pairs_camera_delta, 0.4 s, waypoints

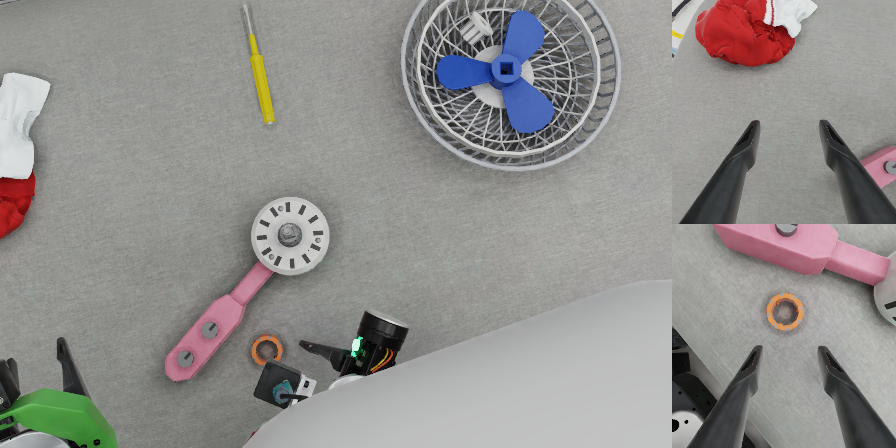R -36 134 758, -54 -20 81, 37 -93 2, 37. L -245 111 656, -31 -63 71, 92 -37 8, 41. Camera 797, 0 -20 -98

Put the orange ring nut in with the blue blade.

R: position x=-28 y=-7 z=+38 rotation rx=+0.8 ry=-1.2 rz=+0.1 grip=+1 | L: position x=+0 y=+0 z=+0 grip=+1
